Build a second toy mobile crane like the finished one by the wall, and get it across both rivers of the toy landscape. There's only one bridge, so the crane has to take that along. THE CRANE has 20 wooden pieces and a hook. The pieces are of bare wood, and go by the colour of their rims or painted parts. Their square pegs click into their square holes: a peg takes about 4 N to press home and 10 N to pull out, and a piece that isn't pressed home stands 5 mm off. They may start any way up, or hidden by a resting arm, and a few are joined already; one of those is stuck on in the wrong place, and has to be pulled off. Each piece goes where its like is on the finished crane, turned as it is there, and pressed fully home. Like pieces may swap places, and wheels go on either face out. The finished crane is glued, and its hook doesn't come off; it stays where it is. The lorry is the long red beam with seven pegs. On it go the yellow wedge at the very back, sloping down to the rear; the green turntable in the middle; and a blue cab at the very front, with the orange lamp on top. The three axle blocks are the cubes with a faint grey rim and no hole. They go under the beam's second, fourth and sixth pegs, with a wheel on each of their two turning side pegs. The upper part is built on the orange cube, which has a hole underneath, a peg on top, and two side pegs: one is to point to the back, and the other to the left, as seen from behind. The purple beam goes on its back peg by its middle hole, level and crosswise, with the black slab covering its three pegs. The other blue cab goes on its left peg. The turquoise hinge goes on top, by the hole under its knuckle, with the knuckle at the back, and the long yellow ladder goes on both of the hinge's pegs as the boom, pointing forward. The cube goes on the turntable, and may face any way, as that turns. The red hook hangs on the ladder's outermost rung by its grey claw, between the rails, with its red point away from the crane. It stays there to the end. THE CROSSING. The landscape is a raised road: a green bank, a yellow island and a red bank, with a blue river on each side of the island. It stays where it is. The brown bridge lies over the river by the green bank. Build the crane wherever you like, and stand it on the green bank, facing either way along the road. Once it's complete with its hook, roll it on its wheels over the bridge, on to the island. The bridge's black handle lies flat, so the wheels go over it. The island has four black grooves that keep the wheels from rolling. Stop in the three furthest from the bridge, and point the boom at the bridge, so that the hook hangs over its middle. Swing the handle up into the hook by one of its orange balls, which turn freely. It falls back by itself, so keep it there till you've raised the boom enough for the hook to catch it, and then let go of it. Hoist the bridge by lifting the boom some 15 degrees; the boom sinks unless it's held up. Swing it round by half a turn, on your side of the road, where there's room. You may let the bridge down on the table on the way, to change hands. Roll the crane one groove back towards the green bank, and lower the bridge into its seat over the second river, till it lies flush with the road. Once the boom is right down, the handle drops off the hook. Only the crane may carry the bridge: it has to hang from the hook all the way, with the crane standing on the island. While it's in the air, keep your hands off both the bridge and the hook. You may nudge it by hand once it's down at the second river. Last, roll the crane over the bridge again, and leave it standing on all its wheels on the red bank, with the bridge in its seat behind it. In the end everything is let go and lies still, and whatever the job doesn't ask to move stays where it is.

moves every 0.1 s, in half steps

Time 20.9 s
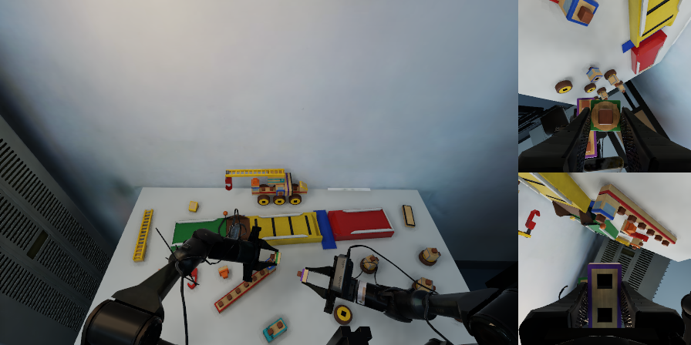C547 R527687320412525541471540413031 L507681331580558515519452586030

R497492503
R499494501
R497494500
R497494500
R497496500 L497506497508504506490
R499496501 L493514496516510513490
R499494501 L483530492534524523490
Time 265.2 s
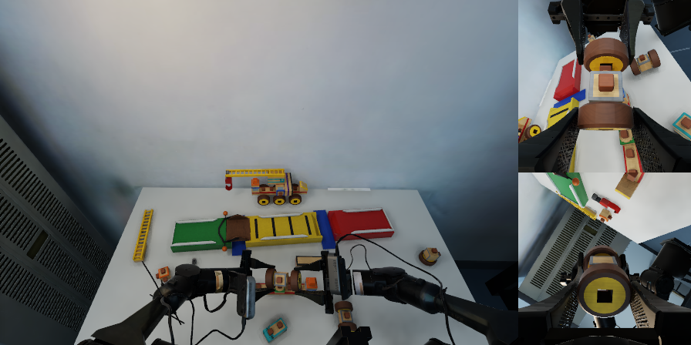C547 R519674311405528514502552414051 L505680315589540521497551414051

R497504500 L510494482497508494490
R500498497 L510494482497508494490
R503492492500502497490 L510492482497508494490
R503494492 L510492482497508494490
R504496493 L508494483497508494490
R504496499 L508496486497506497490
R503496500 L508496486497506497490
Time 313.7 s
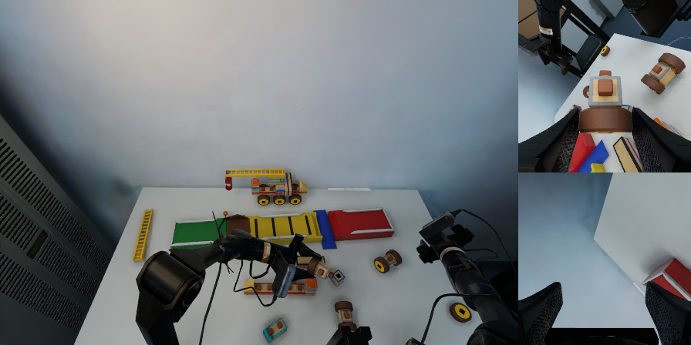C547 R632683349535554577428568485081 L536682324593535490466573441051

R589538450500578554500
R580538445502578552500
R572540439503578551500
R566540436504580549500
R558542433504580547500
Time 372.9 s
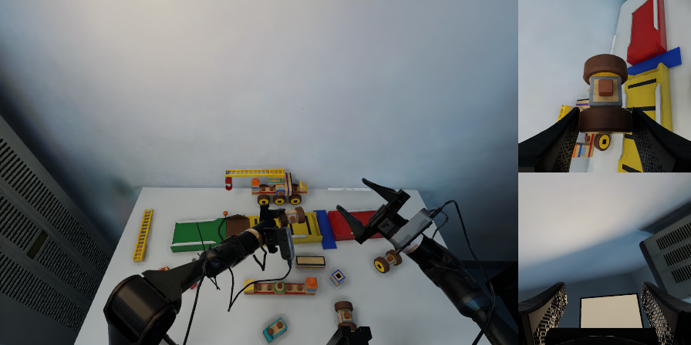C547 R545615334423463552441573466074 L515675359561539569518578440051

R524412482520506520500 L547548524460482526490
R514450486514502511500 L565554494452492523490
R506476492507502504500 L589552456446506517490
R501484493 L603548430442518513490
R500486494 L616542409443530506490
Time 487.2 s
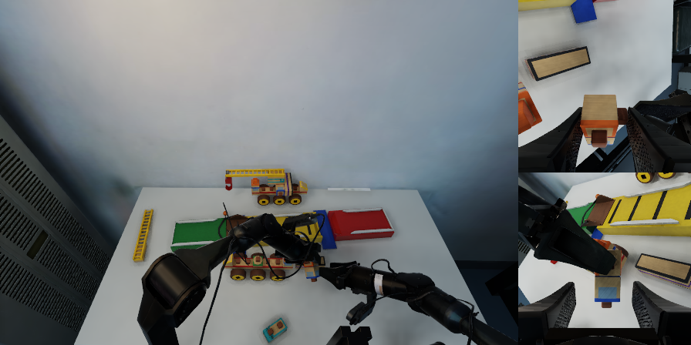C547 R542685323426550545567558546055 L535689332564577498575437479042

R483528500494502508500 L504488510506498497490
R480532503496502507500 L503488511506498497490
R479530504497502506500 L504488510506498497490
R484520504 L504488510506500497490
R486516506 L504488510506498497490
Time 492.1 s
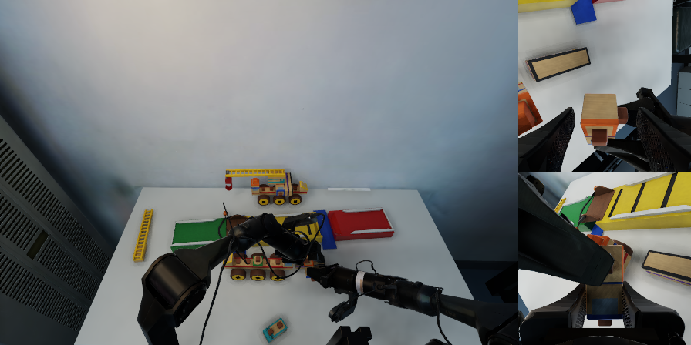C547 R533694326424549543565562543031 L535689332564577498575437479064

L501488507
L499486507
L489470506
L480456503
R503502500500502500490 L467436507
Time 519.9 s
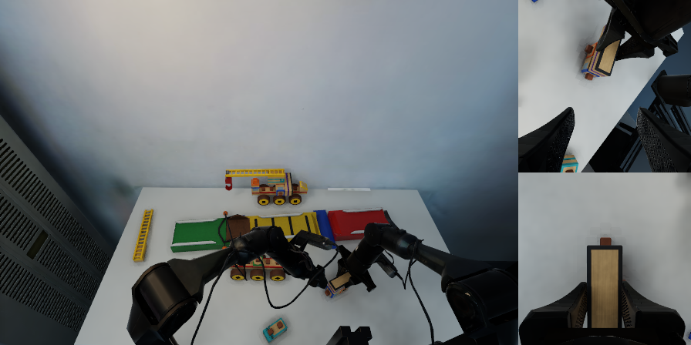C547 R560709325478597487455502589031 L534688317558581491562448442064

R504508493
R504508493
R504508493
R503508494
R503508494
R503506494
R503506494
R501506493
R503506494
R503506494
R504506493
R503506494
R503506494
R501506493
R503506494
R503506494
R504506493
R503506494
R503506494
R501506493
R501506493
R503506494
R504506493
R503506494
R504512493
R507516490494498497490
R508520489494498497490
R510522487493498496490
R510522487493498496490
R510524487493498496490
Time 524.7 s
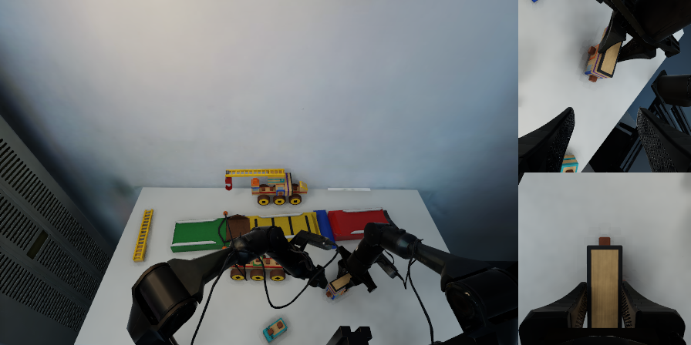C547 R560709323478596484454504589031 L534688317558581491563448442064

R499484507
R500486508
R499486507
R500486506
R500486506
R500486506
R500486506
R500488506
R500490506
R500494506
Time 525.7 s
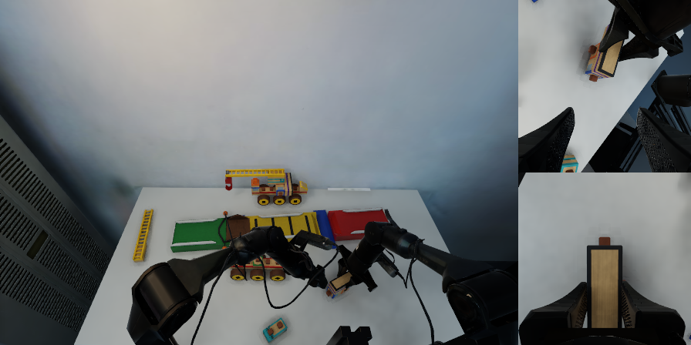C547 R560707324478596485454503589031 L534688317558581491563448442064

R500494506
R501496504
R500496503
R500496503
R500496503
R500496503
R500496503
R500496503
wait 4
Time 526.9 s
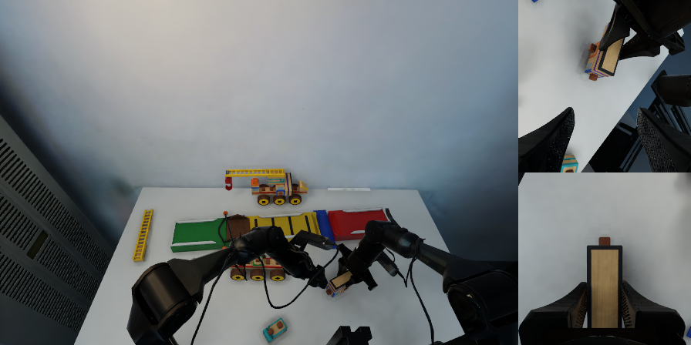C547 R560707324478596485454503589031 L534688317558581491563448442064

R500492500503500500490 L482496507510500501534
R500482500 L462494513523498503534
R492470500517484503490 L422482524548498506520
R483464500528470506490 L393470534571498505500
R472464500544454507490 L386468547585502508500
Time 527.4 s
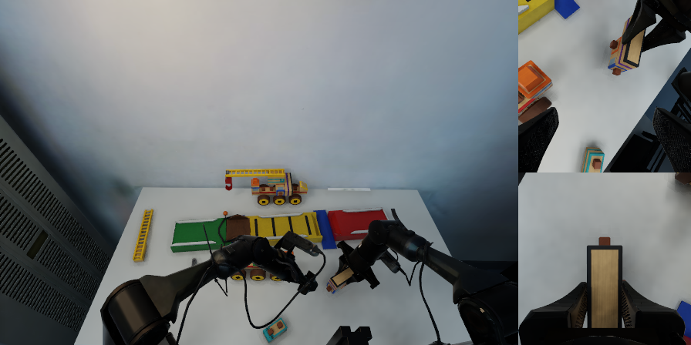C547 R559701325476597494447493585031 L522686320556582512564467431098

R465470499554442508490 L388472558589504510500
R462470499561438507490 L414480575588510514500
R463468500564438507490 L437486586586514518500
R462464499565438505490 L465482581585524520500
R462460499566438507490 L480476568585530520500
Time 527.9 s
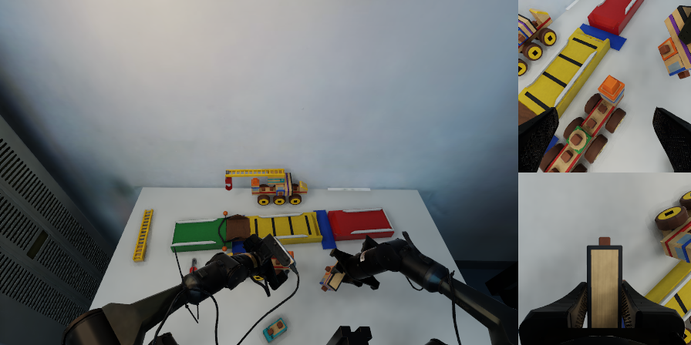C547 R552693323468592522420461546031 L507684333551569552556519420098

R463456494568440505490 L500468542581540515500
R465452493569442504490 L513464521578546513500
R465446490572444504490 L528466491571554508500
R466442489575444504490 L538468467565562505500
R470444487571450503490 L555476445555568501500
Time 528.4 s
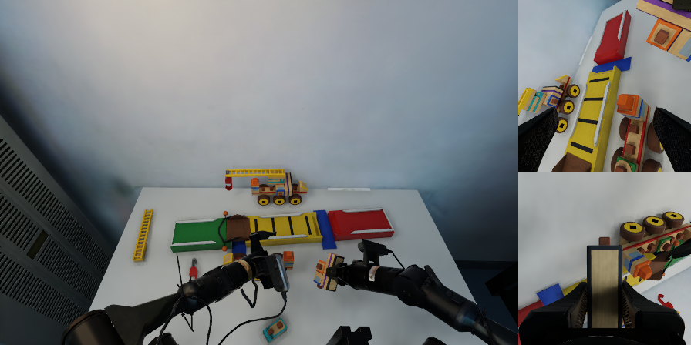C547 R546683320451575545414450490031 L511680334567545559523563426098

R473446485568456503490 L566480433548572500500
R480460492548470503490 L582492429537576497500
R487474499531482503490 L589506430528580497500
R492486503517492503490 L572510442517566497500
R493490501510496504490 L554504455510552496500
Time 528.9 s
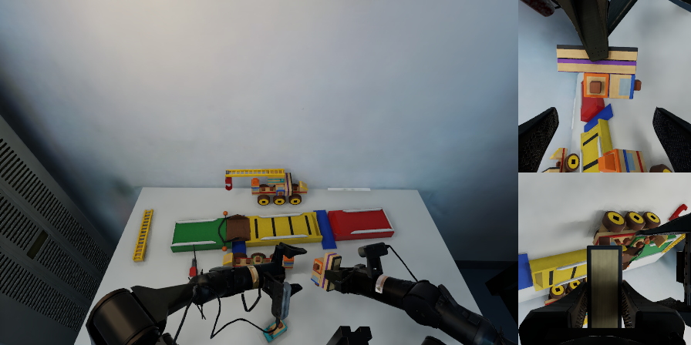C547 R543678318442563552418456463031 L526681321590534527488579440098

R494492503507498504490 L530498476503528494500
R494494506506498503490 L514494491501512496500
R493494504 L506492500
R493494504 L501492504
R494494506 L501492504
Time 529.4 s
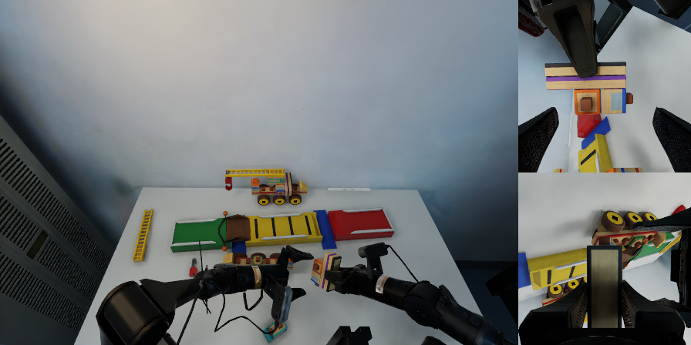C547 R543678318442562552419456462031 L529681318592534519483580442098

R494494506 L501492504
R494496506 L501492504
R494496506 L501492504
R494494506 L501492504
R494494506 L503494503
R494494506 L503496503
R494494506
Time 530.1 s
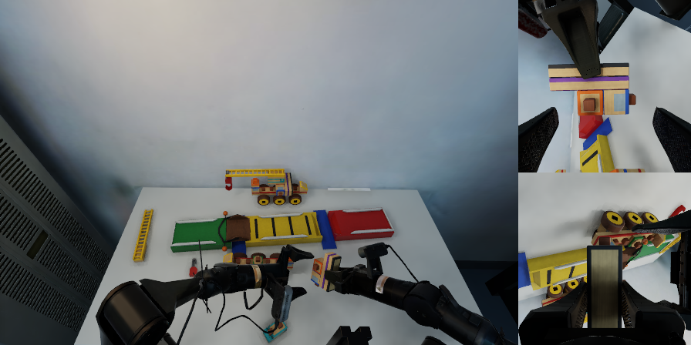C547 R543678318442562552419456462031 L529681319593533519484580442098

R494494506
R494496506
R494496506
R496496504
R497498503
R497498503
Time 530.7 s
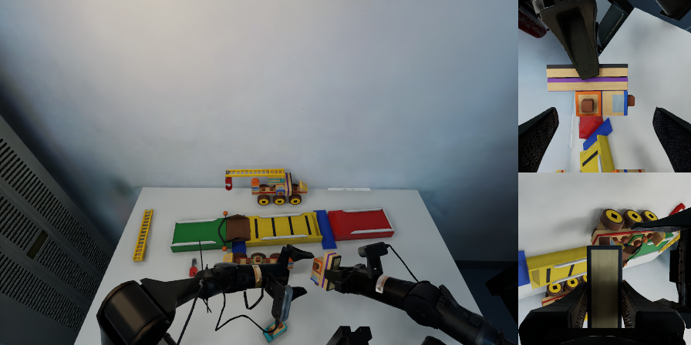C547 R543677318441562553419456461031 L529681319593532519484580442098

R496498501
R497498503
R497498503
R497498503
R497498503
R497498503
R497498503
R497498503 L503502503
R497500503 L507502504499502499500
L517506508
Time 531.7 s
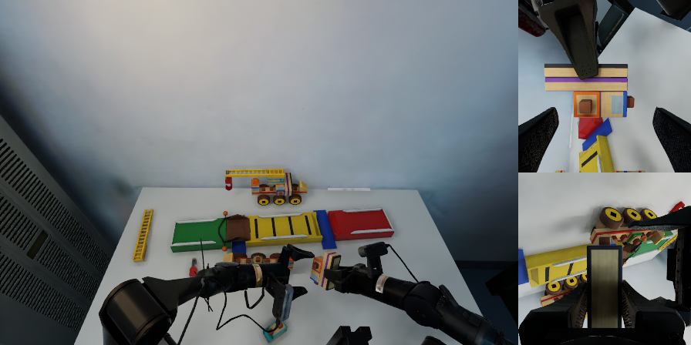C547 R542677318441561553419455461031 L530681319593532519484579441098

L525508511497504497500
L530512510
L531510506
L525506500
L521504499
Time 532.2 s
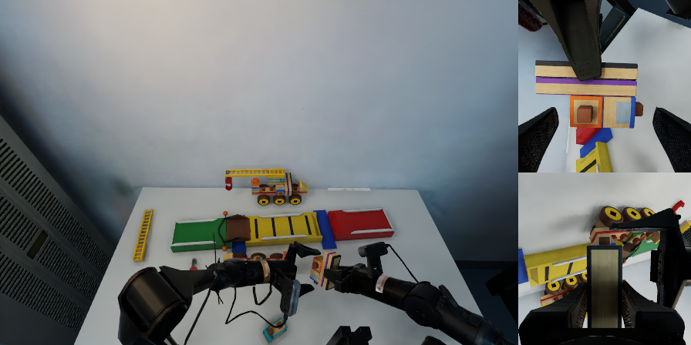C547 R542677318441560553419455461031 L535683322593531518485578440098

L518506499
L518508499
L517508500
L517508500
L514508500
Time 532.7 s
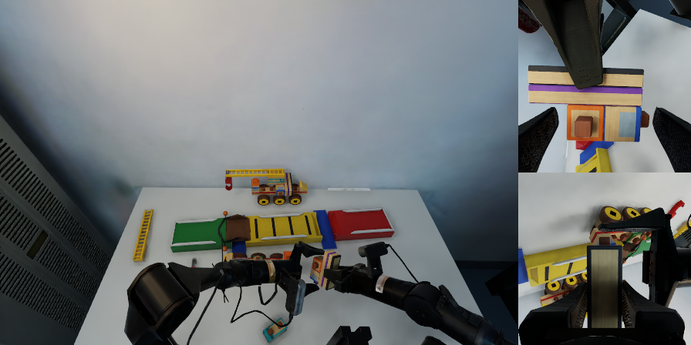C547 R542677318441560554419455461031 L539684323594530517486579440098

L510508499
L504506499
L501506499503500503460
L500506497501500504460
L500506497501500504460
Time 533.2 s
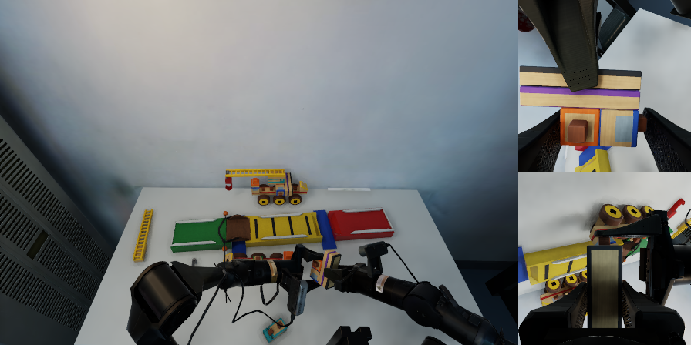C547 R542677319441560554419455461031 L539684323594531517485579440074

L500502497503500503460
L500502497501500501460
L500502497503500503460
hold
hold
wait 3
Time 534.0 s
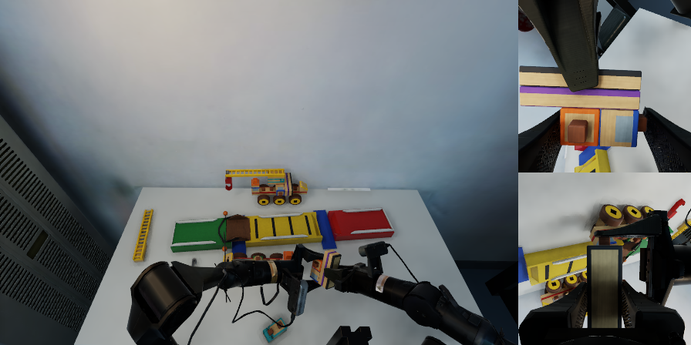C547 R543677319441560554419455461031 L540684323593531517485578440074

hold
hold
hold
hold
hold
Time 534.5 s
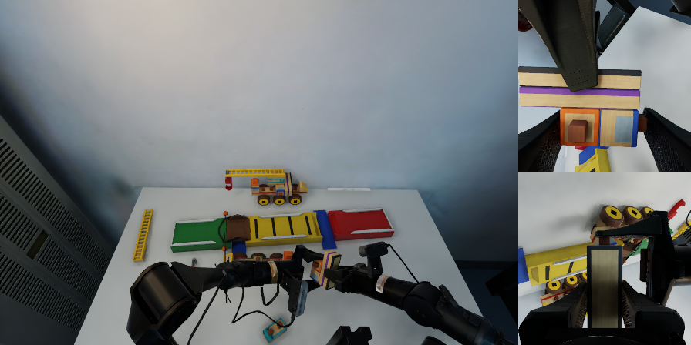C547 R543677319441560554419455461031 L539685323593532518485579440074

R499498499500500500524
R499498499500500500524
R500498500500500500519
R503498503
R504496504
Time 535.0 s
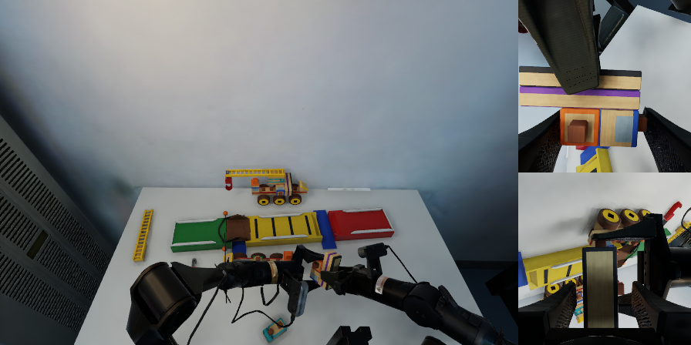C547 R542677318440561553420454462054 L539685322593532518484580442074

R506496503
R516486496
R524476487
R530468482 L484488513503492500490
R534464480 L469478523508482503490
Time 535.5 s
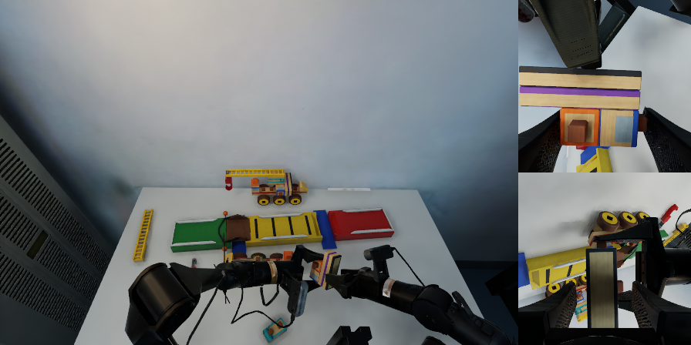C547 R545674314440561552420454462054 L539683323593532519485580441074

R525474489 L429464543514464508490
R517484497 L397456561520448514490
R508488503 L374468572517440520490
R507490507 L367484577511436525490
R506490508 L370518582494434534490
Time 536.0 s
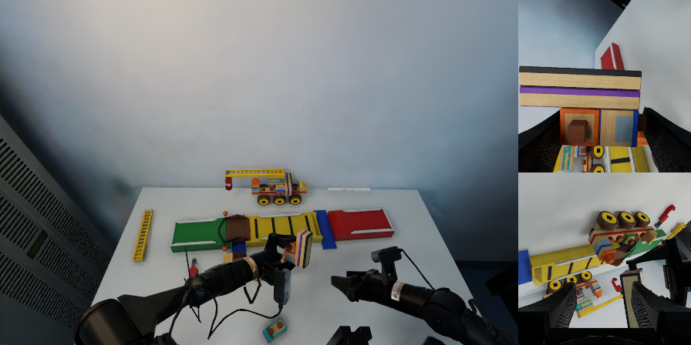C547 R547672312440561552420454461054 L518675334576536554496585447074

R506490508 L372542587482434541490
R506490508 L374560567466438543490
R506492508 L378558546459444541490
R504492507 L390556509451452535490
R503490506 L402554482444460531490
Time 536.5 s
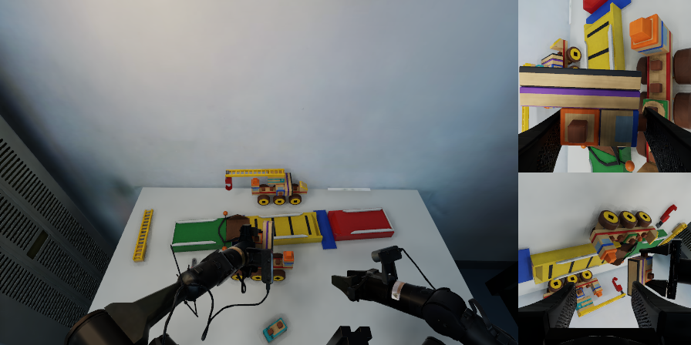C547 R547672313440561552420455461054 L493687344536569563500568426074

R503490506 L428548451434472524490
R504490507 L450538434428480519490
R504490507 L493524442421492509490
R503490506 L527514459415500500490
R503492506 L545514477425506493490
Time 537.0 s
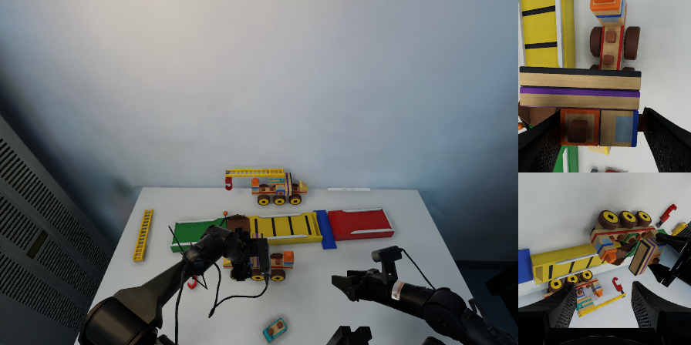C547 R547672313440561552420455461054 L488693335523594524507523403074

R503492506 L549516487436508490490
R503490506 L533520490460508494490
R504490507 L516520493477506497490
R504490507 L504514493490506499490
R504492507 L500508497494504500490
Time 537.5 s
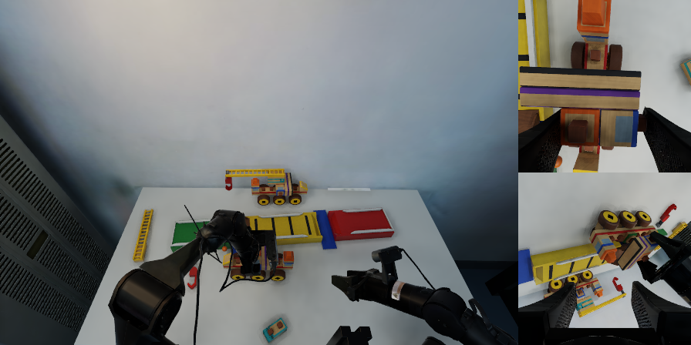C547 R547672313440561552420454461054 L494696335528596504505502400074

R503492506 L500506497
R503490506 L500506497
R503492506 L499504496
R503490506 L500504497
R504490507 L500504497
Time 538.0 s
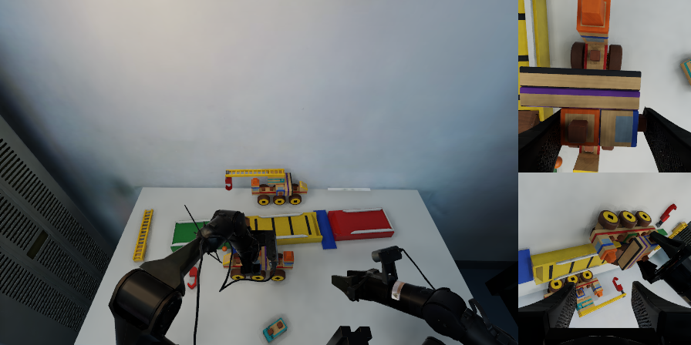C547 R547672313440561552420454461054 L494696335528596504505502400074

R504492507 L499504496
R504490507 L500504497
R503490506 L500504497
R503492506 L499504496
R503492506 L500504497
R504490507 L499504496
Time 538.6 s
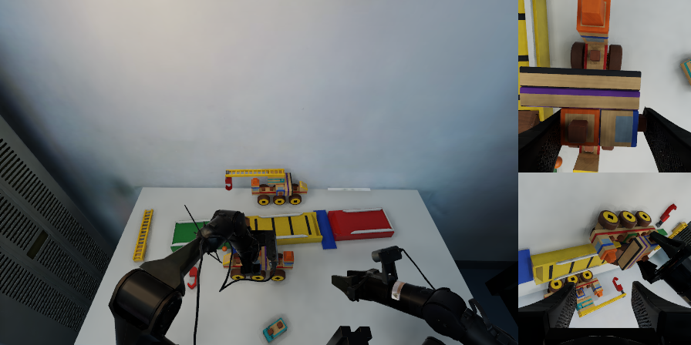C547 R547672313440561552420454461054 L494696335528596504505502400074

R504490507 L499504496
R503492506 L500504497
R503492506 L500504497
R503490506 L499504496
R504490507 L499504496
R504490507 L500504497
R503492506 L500504497
R503492506 L499504496
R503490506 L499504496
R504490507 L500504497
R504490507 L500504497
R503492506 L500504497
R503492506 L503508497497504503490
R503492506 L507512496497504506490
R504490507 L507512496499504504490
R504490507 L506510497
R503490506 L501510499
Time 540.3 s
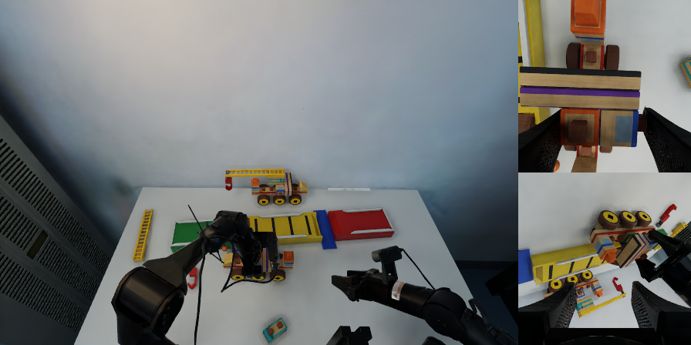C547 R547672313440561552420454461054 L494697334527596502504501400074

R503492506 L501510501
R503492506 L500508500
R504490507 L500508500
R504490507 L500506500
R503490506 L500506500
R503492506 L500506500
R503490506 L500506500
R504490507 L500506500
R504490507 L500506500
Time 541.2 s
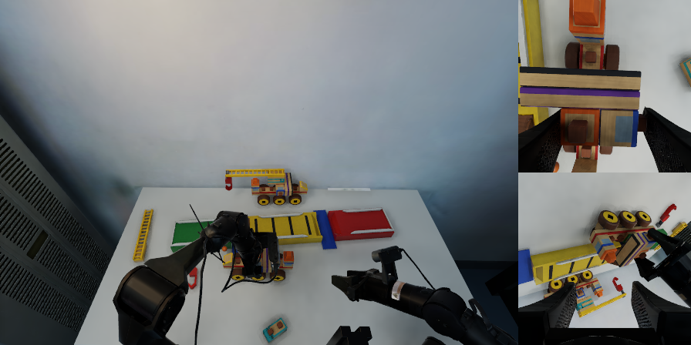C547 R547672313440561552420454462054 L495698334526597502504501400074

R503490506
R503492506
R503492506
R504490507
R504490507
R504490507
R503492506
R503492506
R503492506
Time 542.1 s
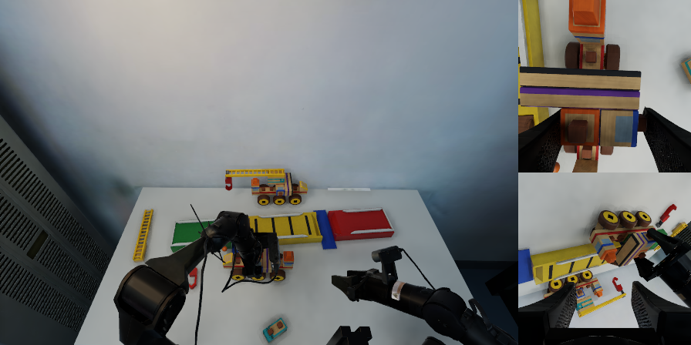C547 R547672313440561552420454461054 L495698334526597502503501400074

R504490507
R504490507
R503490506
R503492506
R503492506
R504490507
R504490507
R504492507
R503490506 L500502500
R503490506
R503492506
R503492506
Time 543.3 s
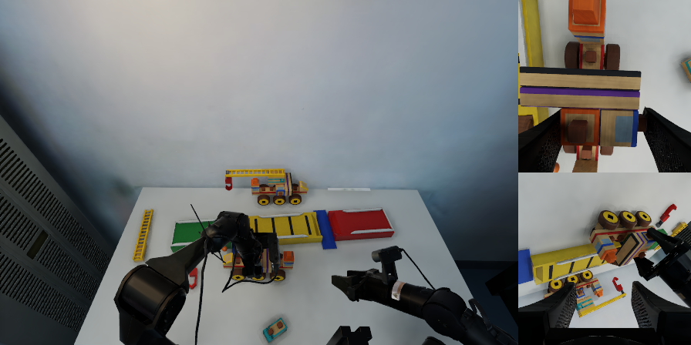C547 R547672313440561552420454461054 L495698334526597502503501400074

R504490507
R504490507
R504492507
R503490506
R503490506
R503492506
R504490507
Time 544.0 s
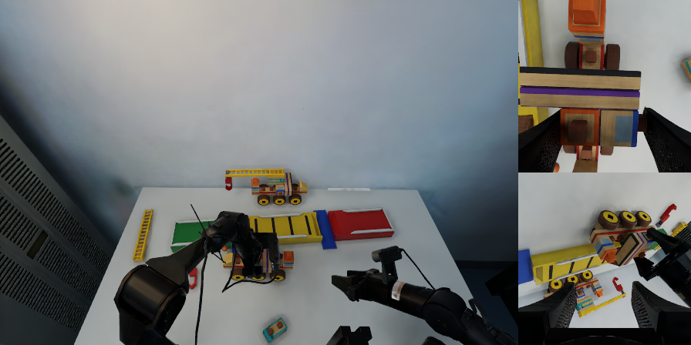C547 R547672313440561552420454461054 L495698334526597502503501400074

R504490507
R503492506
R503492506
R503490506
R503490506
R504490507
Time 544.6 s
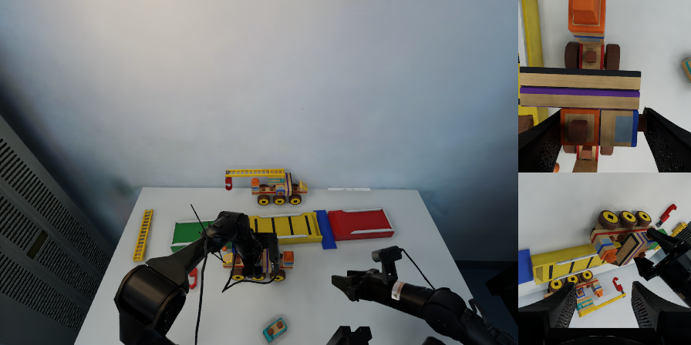C547 R547672313440561552420454461054 L495698334526597502503501400074

R504490507
R504492507
R503490506
R503490506
R503492506
R504492507
